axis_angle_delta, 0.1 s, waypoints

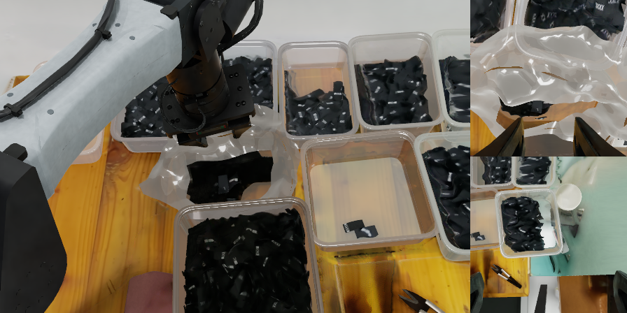R 276 -303 299, 46 3 -89, 3 -100 -1, 98. L 393 89 115, 13 -6 -99, 24 -97 9, 39. Camera -3 -1 703, 52 10 -85, 6 -100 -8

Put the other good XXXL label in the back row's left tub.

right position: 0.0 0.0 0.0
left position: -2.6 -3.6 1.7; rotation: -0.09 -0.52 0.85 2.3; gripper: 3.9
